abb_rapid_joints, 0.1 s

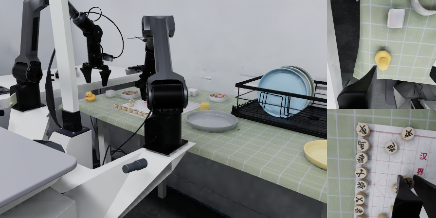R joints 41 139 -111 10 57 -52, 374 59 46, 1 22 -98, 100 -5 0, 23. L joints 3 104 -61 -1 51 0, 324 301 91, 0 0 -100, -4 -100 0, 99. Camera -567 -676 372, 79 54 -30, 57 -82 0
T_ROB_R: MoveAbsJ [41.4,138.6,-111.4,10.0,57.0,-51.9], vmax, fine, tool0;
T_ROB_R: g_MoveTo 23.3;
T_ROB_L: MoveAbsJ [3.0,103.7,-61.4,-1.0,50.7,0.1], vmax, fine, tool0;
T_ROB_L: g_MoveTo 99.3;

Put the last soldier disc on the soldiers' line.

T_ROB_R: MoveAbsJ [43.0,142.7,-119.6,9.3,60.6,-49.4], vmax, fine, tool0;
T_ROB_R: g_MoveTo 16.4;
